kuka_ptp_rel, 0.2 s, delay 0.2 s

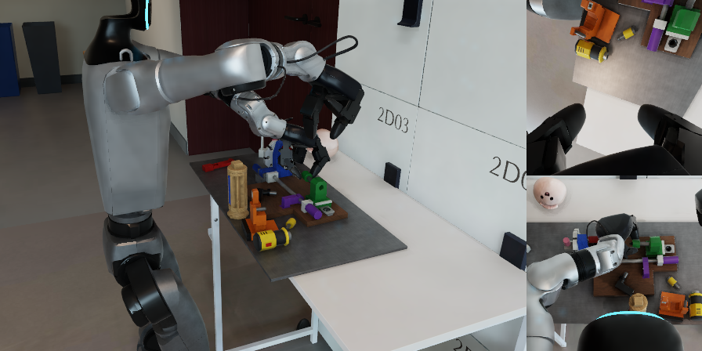R joints -99 -69 91 -14 7 49 36, 331 -163 222, -23 -7 -97, 94 26 -24, 47, tips -17 55 129, -18 112 126, -50 44 59. L joints -77 20 -93 26 -51 41 30, 375 -8 68, -7 -43 -90, 99 -15 0, 19, tips 8 70 122, 10 97 128, 46 41 54. Camera -90 -920 514, 34 85 -40, 93 -37 1

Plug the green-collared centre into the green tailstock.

R: GRIP(53.6)
L: PTP_REL {A1 0.50, A2 -0.60, A3 0.32, A4 1.12, A5 -0.01, A6 -0.48, A7 0.43}
L: GRIP(0.0)
